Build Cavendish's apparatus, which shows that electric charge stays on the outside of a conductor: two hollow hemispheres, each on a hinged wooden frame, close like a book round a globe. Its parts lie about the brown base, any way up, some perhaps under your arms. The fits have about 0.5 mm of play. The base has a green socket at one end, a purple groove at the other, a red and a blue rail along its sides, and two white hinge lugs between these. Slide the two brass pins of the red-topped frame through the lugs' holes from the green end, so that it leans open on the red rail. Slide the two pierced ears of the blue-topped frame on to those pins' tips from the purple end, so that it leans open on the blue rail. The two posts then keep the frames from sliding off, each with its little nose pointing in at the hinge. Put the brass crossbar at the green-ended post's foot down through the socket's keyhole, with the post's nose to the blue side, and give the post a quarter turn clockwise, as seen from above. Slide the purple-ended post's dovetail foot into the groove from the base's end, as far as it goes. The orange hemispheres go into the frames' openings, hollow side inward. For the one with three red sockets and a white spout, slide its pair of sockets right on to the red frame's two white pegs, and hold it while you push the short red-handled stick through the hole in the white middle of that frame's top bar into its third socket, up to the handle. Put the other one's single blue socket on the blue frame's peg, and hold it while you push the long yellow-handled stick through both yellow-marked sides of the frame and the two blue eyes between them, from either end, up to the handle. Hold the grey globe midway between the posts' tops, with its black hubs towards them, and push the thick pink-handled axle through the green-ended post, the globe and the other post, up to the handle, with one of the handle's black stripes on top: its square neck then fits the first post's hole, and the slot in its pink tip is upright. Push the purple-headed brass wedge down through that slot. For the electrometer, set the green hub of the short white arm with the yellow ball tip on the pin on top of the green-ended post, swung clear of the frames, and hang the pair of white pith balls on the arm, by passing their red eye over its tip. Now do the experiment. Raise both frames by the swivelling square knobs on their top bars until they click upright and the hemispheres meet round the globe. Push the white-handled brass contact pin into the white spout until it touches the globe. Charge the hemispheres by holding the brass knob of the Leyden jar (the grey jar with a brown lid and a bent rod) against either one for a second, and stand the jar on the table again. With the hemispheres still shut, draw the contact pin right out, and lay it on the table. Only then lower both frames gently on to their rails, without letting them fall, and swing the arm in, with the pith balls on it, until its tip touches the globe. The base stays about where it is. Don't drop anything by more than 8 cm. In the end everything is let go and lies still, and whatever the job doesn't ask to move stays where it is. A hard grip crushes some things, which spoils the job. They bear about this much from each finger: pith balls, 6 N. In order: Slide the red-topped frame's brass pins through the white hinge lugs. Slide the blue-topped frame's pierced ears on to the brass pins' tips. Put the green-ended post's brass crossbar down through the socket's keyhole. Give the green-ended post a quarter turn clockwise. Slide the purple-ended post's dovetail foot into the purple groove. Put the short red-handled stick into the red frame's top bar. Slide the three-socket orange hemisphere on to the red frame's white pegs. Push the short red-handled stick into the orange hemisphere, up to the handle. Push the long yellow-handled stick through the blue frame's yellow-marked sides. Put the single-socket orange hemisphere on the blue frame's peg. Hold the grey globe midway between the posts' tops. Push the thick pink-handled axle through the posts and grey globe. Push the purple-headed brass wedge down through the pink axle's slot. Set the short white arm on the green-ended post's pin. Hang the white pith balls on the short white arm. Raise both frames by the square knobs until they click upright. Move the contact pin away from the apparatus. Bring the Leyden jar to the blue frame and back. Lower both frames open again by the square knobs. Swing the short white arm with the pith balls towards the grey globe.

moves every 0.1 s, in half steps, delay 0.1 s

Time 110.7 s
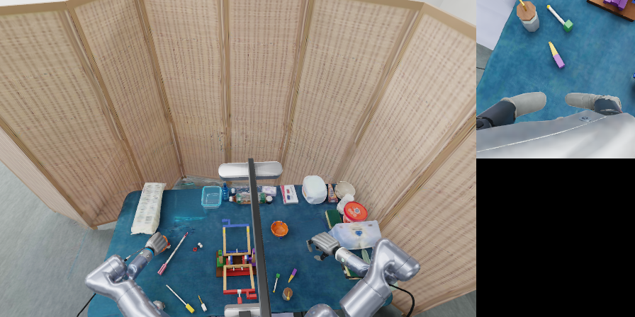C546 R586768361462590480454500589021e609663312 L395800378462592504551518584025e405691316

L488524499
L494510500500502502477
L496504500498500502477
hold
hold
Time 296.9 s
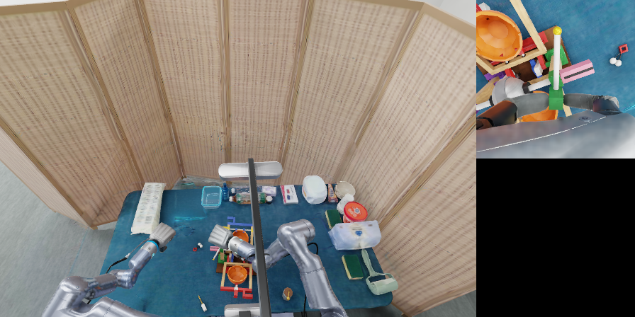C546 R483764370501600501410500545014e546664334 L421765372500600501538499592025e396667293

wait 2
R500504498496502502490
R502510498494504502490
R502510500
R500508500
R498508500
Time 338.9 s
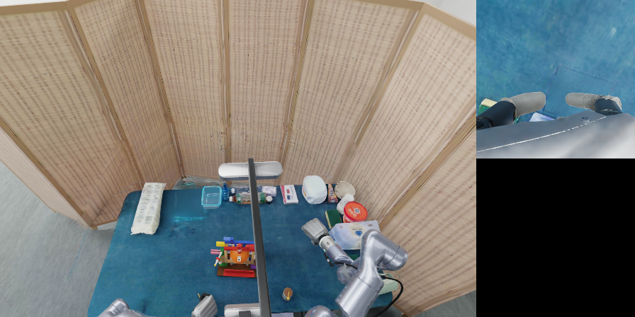C546 R586765378500600500454500589022e603660318 L464800318476591534585503552013e403725295

L500488498
hold
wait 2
L516480507499500484491
L533460516496500468491
L537450522496500464491
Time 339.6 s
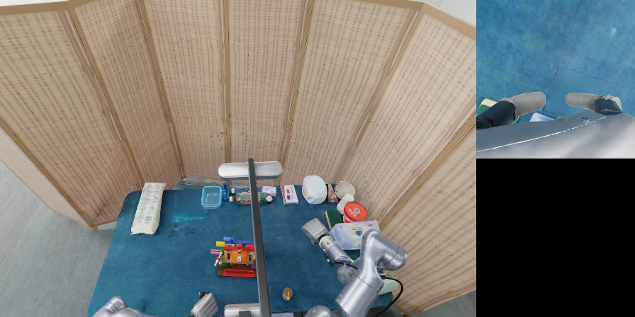C546 R586765378500600500454500589022e603660318 L468793319491595531584491553013e401720297

L537450524498500466491
L537450524498500466491
L537450524496500464491
L537450524496498464491
L537452524498498464491
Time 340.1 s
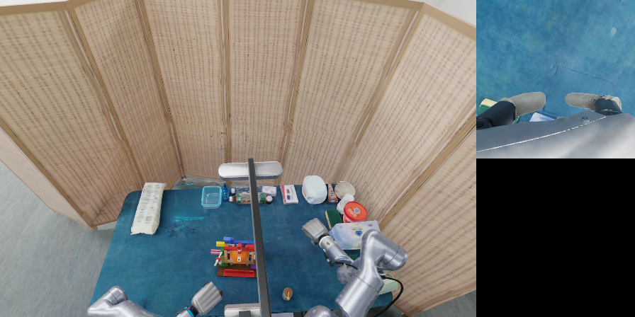C546 R586765378500600500454500589022e603660318 L477782324519595526578469555013e401716302

L537452524498500464491
L537452524498500464491
L539450524498500464491
L539450522498498464491
L541450522498498464491
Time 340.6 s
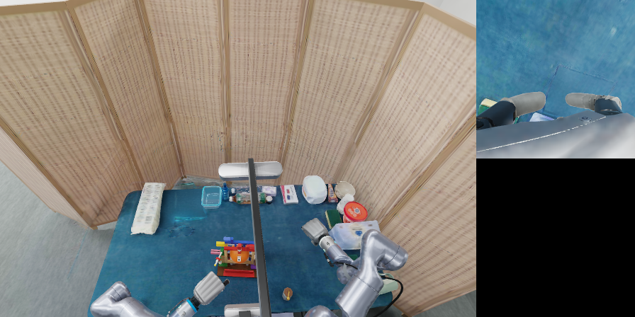C546 R586765378500600500454500589022e603660318 L488769330552583522561446558013e404717305

L541452522496500462491
L541450522496500462491
L539450522498498464491
L539450522498498462491
L541452522496500462491
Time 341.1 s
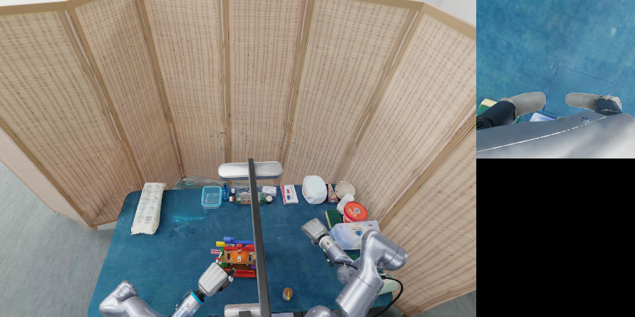C546 R586765378500600500454500589022e603660318 L496758334574564519542433561013e407721307

L529472523497500474491
L515494523501498488491
L509504518500498494491
L509502514500500494491
L507502514500500494491
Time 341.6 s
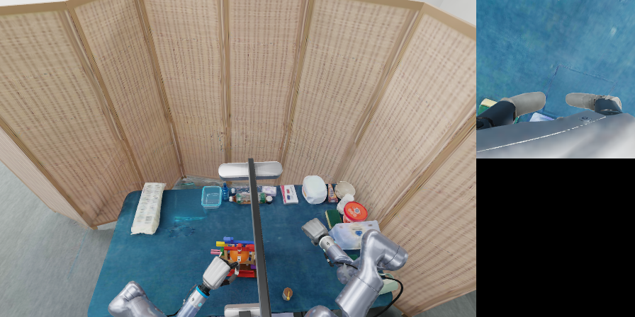C546 R586765378500600500454500589022e603660318 L501755339583553519531429562013e412725308

L505504514500500494491
L507504514500500494491
L505502512
L504500506
hold
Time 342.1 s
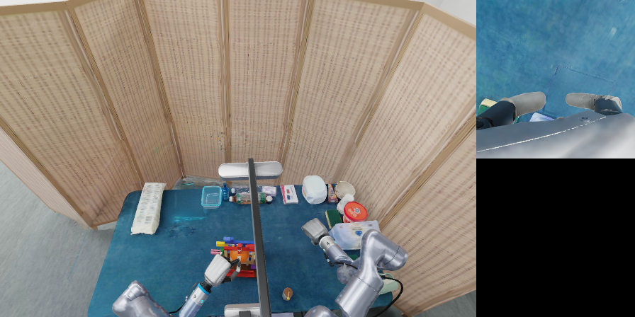C546 R586765378500600500454500589022e603660318 L502756341584550519529428562013e413726309

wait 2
L500502506
L500504508500500504491
L500504508
L500504506
L500504506
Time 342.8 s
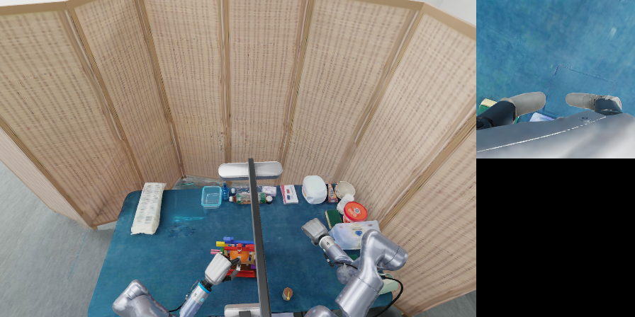C546 R586765378500600500454500589022e603660318 L502756343584551519530428563013e413726309

L500504506
L502502504
L502504502
L502506504
L502508508
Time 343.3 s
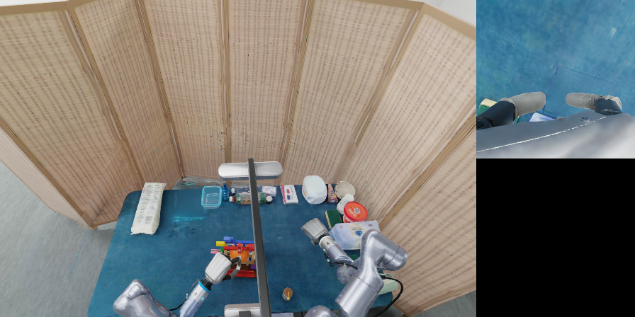C546 R586765378500600500454500589022e603660318 L502757344584552519530428562013e414726310

L501508510
L501508510
L499508510
L499508510
L501508510
